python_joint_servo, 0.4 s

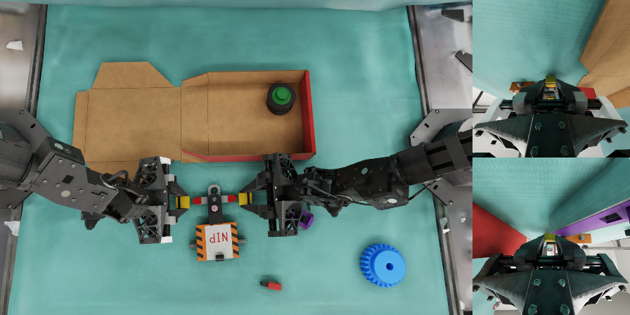R joints 15 18 41 38 -14 152, -82 -31 24, -3 68 -73, -100 -4 -1, 23. L joints -19 9 44 29 17 131, -89 107 25, 1 -41 -91, 100 6 -1, 23. Camera -140 10 680, 21 -2 -98, -1 -100 2
right.servo_j([0.262, 0.310, 0.721, 0.669, -0.247, 2.654])
right.gripper.move(0.023)
left.servo_j([-0.332, 0.149, 0.764, 0.513, 0.290, 2.293])
left.gripper.move(0.023)

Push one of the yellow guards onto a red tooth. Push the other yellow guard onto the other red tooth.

right.servo_j([0.251, 0.332, 0.697, 0.650, -0.244, 2.662])
right.gripper.move(0.009)
left.servo_j([-0.319, 0.166, 0.737, 0.493, 0.292, 2.324])
left.gripper.move(0.008)
